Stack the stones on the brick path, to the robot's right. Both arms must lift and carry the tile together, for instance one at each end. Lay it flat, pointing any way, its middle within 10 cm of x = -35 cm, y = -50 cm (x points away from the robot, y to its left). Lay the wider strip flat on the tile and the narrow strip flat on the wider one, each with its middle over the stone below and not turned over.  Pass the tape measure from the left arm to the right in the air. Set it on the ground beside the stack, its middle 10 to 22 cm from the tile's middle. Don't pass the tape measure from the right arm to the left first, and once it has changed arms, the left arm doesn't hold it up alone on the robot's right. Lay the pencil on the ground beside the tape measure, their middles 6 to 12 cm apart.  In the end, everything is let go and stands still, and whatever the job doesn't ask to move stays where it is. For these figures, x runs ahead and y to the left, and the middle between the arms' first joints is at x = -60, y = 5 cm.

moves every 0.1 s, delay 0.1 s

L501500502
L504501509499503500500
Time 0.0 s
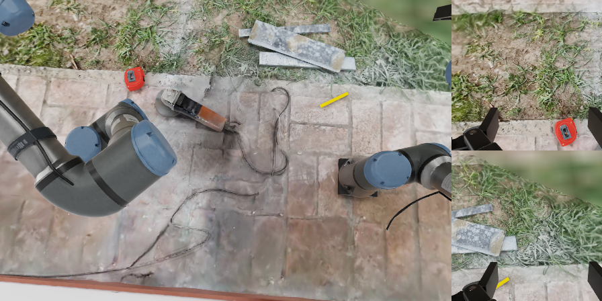C578 R652673378504588547599501490087 L384671399505587548600499493087

L509503519497507499500
L516506531495511499500
L524510541493513500500
L535516551492515500500
L548523558491518501500
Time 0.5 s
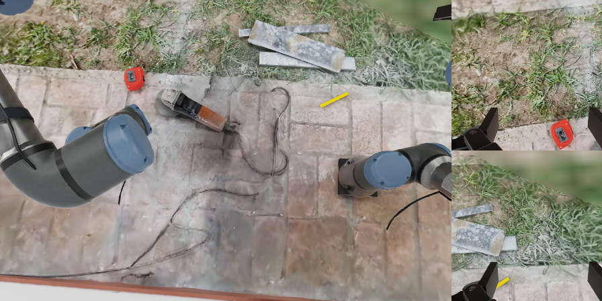C578 R652673378504588547599501490087 L393675413512591540597497477087

L562532563490520501500
L579541565490522503500
L596551562490523504500
L613561555490524505500
L626571543491524506500
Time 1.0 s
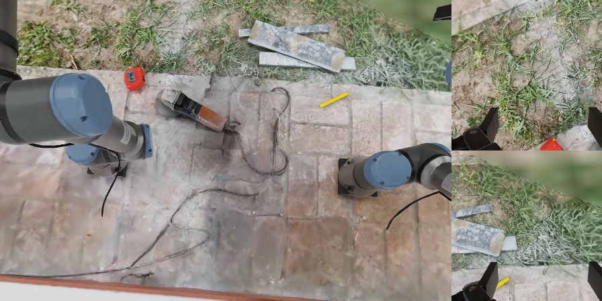C578 R652673378504588547599501490087 L432695439518597519584496445087

L636578528492524508500
L589552512495515505500
L590554502495514506500
L599563492496515506500
L590556492497514506500
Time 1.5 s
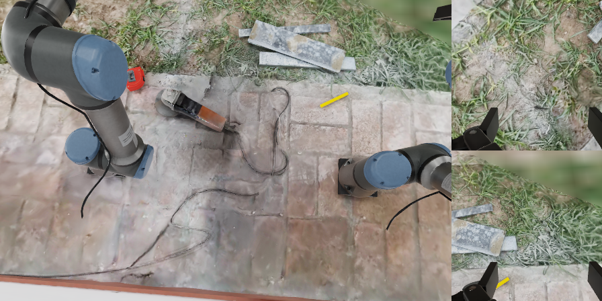C578 R652673378504588547599501490087 L487728442510599505563497422087

L580554483497513505500
L583557475497513505500
L604574461497517507500
L583562462499513506500
L560547468499510505500
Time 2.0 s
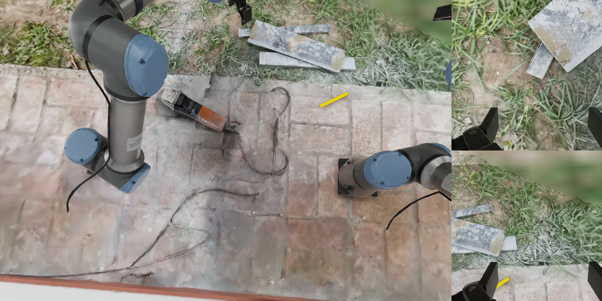C578 R652673378504588547599501490087 L521752429502600500546499411087

L537530479499506503500
L515513491500503501500
L504503498
hold
hold
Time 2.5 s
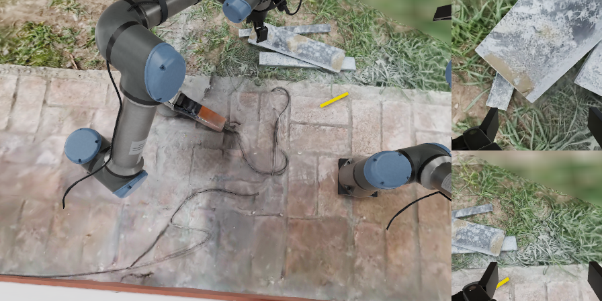C578 R652673378504588547599501490087 L530760423500600500542500409087

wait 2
R499502502500501501500
R495508508498503502500
R489518518496507504500
R483529527494510506500
R478538533493513508500
R475548536492516509500
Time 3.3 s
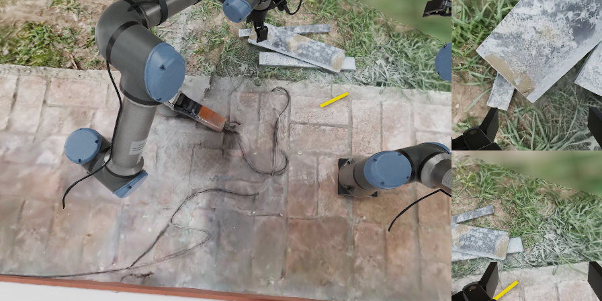C578 R647682387503591542597507478087 L530760424500600500542500409087

R471557538490519509500
R469565538489521509500
R468572536488523509500
R468577531488524508500
R468580526488525507500
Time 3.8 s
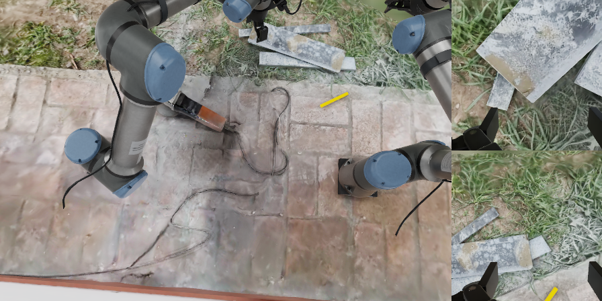C578 R634711404500597526582514445087 L530760424500600500542500409087

R470581520488524505500
R473579515488524504500
R476576509488523503500
R479570504490521502500
R482561500491518501500
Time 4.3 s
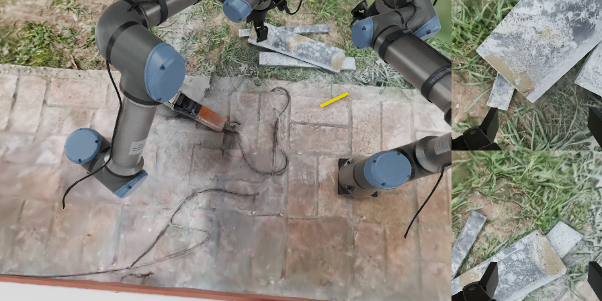C578 R622749411500600506553506415087 L530760424500600500542500409087

R486551498493515500500
R490538498494511500500
R494524498497507500500
R497510499499503500500
R499503500
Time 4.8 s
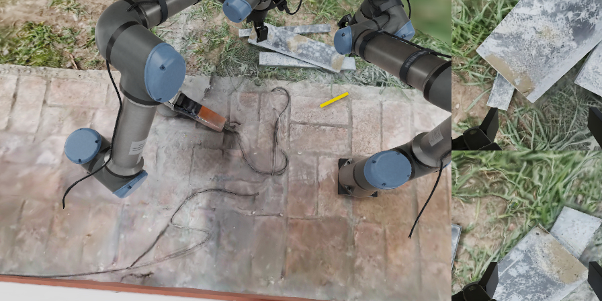C578 R618762410500600500541500409087 L530760424500600500542500409087

hold
hold
hold
R503503501500500500483 L499506502500500500482
R507507503500500500483 L498511504500500500482
R509510504500500500483 L497516505500500500483
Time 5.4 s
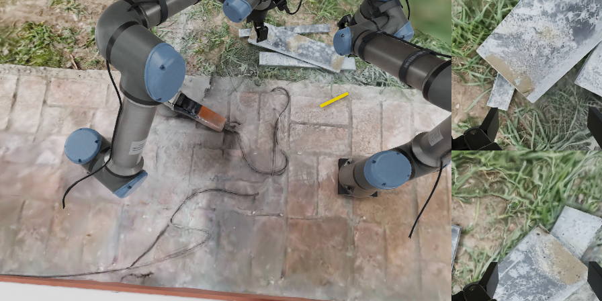C578 R619763411500600500541500409071 L530760424500600500541500409071

R509511504 L496518504
R507512503 L497518503
R506513503 L498519502
R503514502 L498519502
R502514501 L498519501
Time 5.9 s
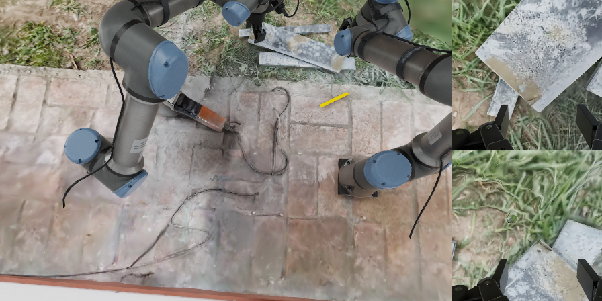C578 R622769412500600500541500409070 L529767426500600500541500409069

R501509500 L498513501
R501509500 L499512500
R501509500 L499512500
R501510500 L499514500
R501507500 L499512499
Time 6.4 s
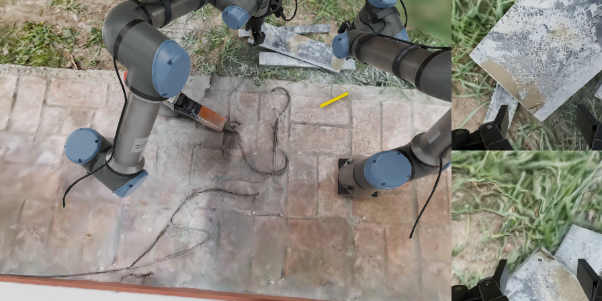C578 R622773412500600500541500409070 L529772426500600500541500409069

R500507500 L499510499
R500506500 L499509499
R500505500 L499508500
R500504500 L499507500
R501504499 L499506499
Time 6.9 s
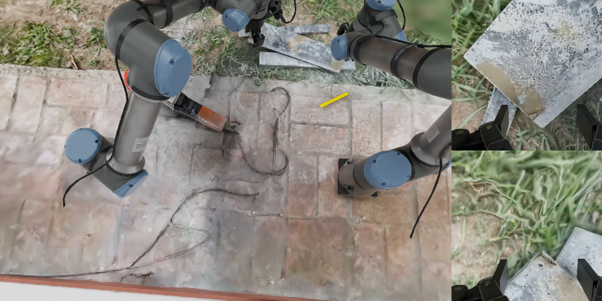C578 R622775412500600500541500409070 L529775426500600500541500409069

R501502499499500500493 L499505499499500500493
R500501500499500500493 L499504499499500500493
R500500500500500500487 L499504500499500500488
R500500501500500500494 L499502500500500500494
R500499500500500500488 L499502500500500500488
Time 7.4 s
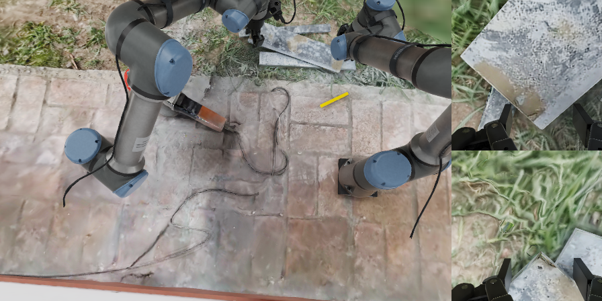C578 R623776412500600500541500409057 L529775426500600500541500409057

R499498501500500500494 L499501500500500500493
R500498500500500500488 L500499500500500500488
R500497500500500500490 L500498500500500500489
R499496500500500500491 L501497500500500500489
R498496501500500500491 L501495500
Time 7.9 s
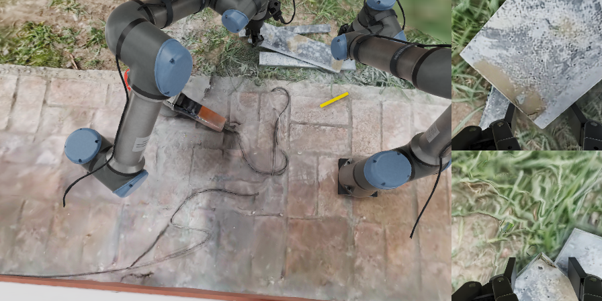C578 R623775412500600499541499409053 L529776426500600500541500409054

R498495501 L502494500
R497494501 L502493500
R497491501 L503490501
R497490502 L503488501
R498487502 L503485501
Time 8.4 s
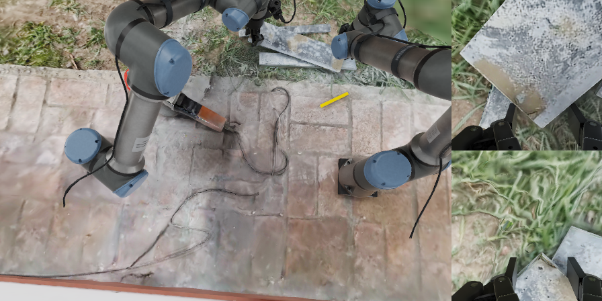C578 R623773412501600499541499409052 L529773426499600499542500409053

R497485502 L503484500
R497489501 L503487500
R497494501 L503492500
R497498501 L503496500
R497498501 L503496500
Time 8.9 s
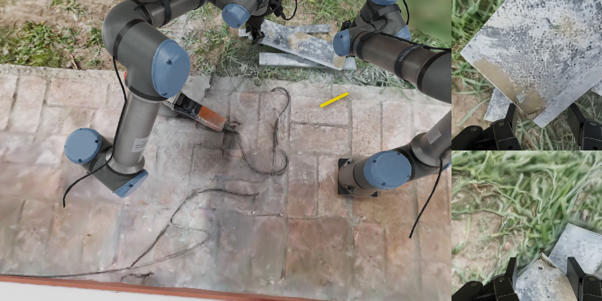C578 R623770412501600499541499409052 L529770426499600499542500409053

R497498501 L503497500
R497498501 L503497500
R497498501 L503497500
R497498501 L503497500
R497498501 L503497500
R497498501 L503497500
R497498501 L503497500
R497498501 L503497500
R497498501 L503497500
R499498500501499501460 L504497499
R500498498 L506497497
R503499496 L508497494
R504499494 L510497493
R507498492 L512497490
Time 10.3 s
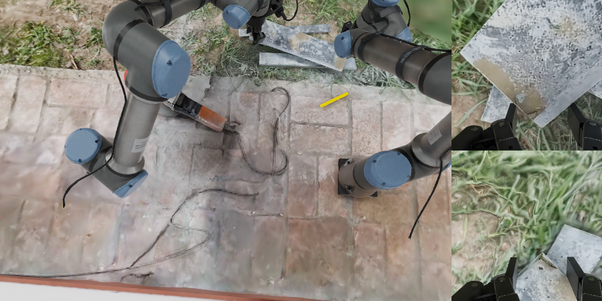C578 R624770410501600500541499409051 L530770424499600499542500409053

R508498490 L514497488
R509498489 L515497487
R509499489 L515497487
R509498489 L515497487
R509498490 L515497488
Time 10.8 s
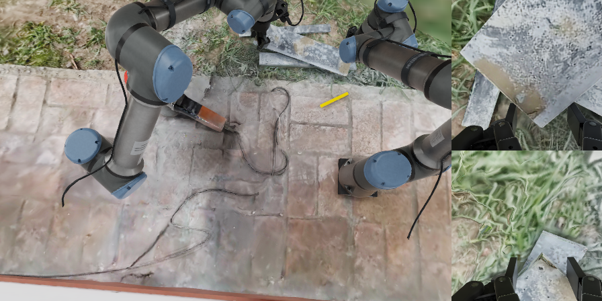C578 R629770404501600500541499409051 L535770418499600499542500409053

R509498490 L515497488
R508499491 L513497489
R508499490 L513498488
R508499490 L514498488
R509498489 L515498487
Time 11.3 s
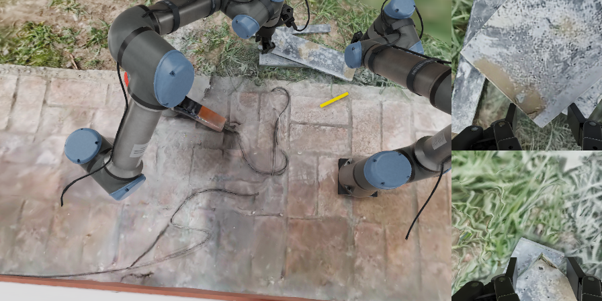C578 R633770400501600500541500409051 L539770414499600500542500409053

R509498489 L515499488
R509498489 L515499487
R509499489 L515499487
R509499490 L514498487
R507499491 L513498489
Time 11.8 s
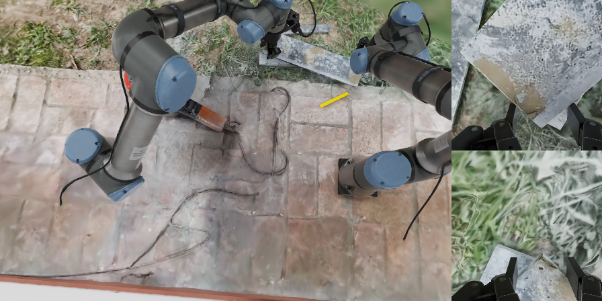C578 R639770393501600500541500409051 L545770408499600500542500409053

R507498491 L513498489
R508498490 L514499488
R509498489 L515499487
R509499489 L515499487
R509499489 L515499487
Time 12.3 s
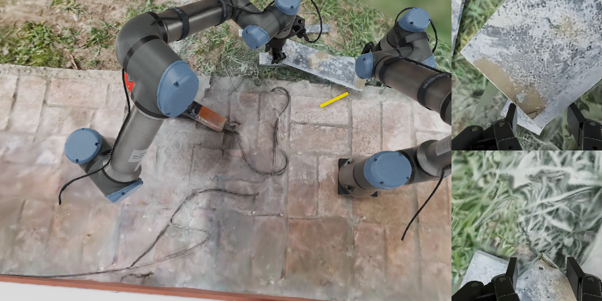C578 R643770388501600500541499409051 L549770402499600500542500409053

R509499490 L515498487
R509499490 L515498487
R507499491 L513498489
R508499490 L514499488
R508498490 L514498488
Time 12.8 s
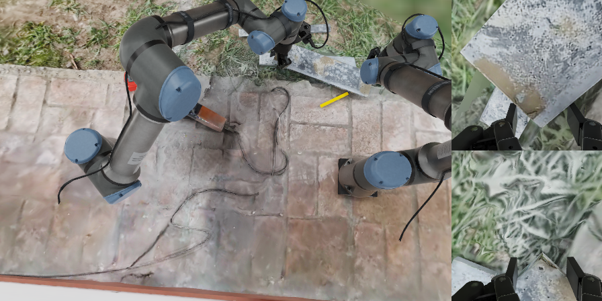C578 R647770383501600500541499409051 L553770398499600500542500409053

R509498489 L515498487
R509499490 L515498487
R509499489 L515499486
R509499489 L515499487
R509499489 L515499487
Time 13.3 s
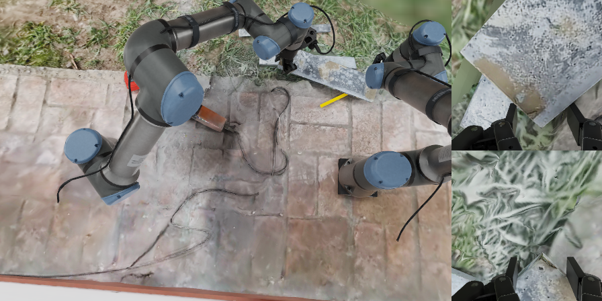C578 R652770378501600500541500409051 L558770392499600500542500409053

R508499491 L514498488
R507499491 L514498488
R508499490 L514498488
R509499488 L515499486
R509499489 L515498486
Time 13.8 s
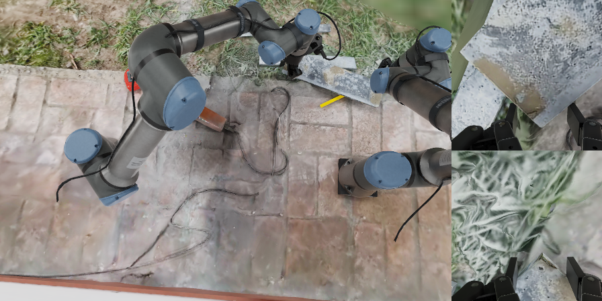C578 R658770372501600500541500409051 L563770386499600500542500409052

R508499489 L515498486
R509499489 L515498487
R509499488 L515498486500501499460
R508499490 L514498488
R507500490 L514499488
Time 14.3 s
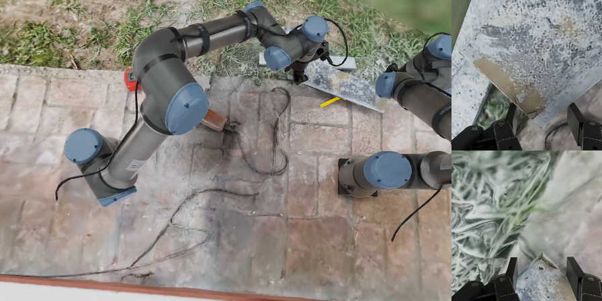C578 R662769367501600500541500409051 L568770381499600500541500409052

R508500490 L514499487
R509500489 L515498486
R509499489 L516498486
R509499489 L515498486
R509499489 L515498486
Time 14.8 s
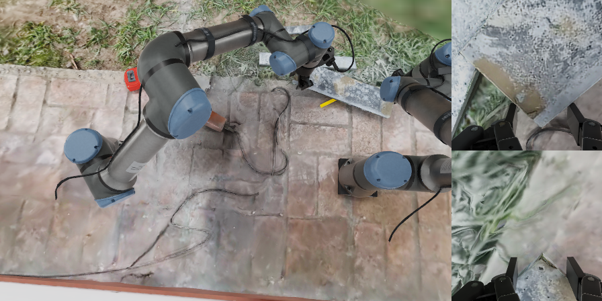C578 R667770362501600500541500409051 L572770376499600500541500409052

R508499489 L515498486
R507499490 L514499488
R507500490 L514499487
R508500489 L515498487
R509500488 L516497486
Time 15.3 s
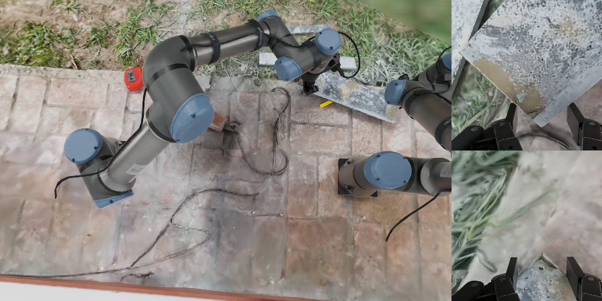C578 R671770356501600500541500409051 L577770371499600500541500409052

R509499489 L516497486
R509499489 L516497486
R508500488 L516498486
R508500488 L516498486
R507500490 L514498488
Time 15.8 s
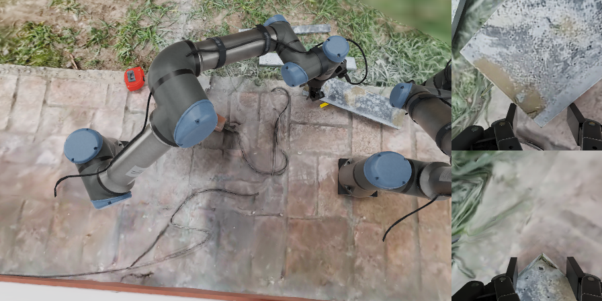C578 R676769350501600500541500409051 L582770365499600500541500409052

R507499491 L515497488
R507500490 L514498487
R508500489 L515498486
R508500488 L515498486
R508501489 L516499487
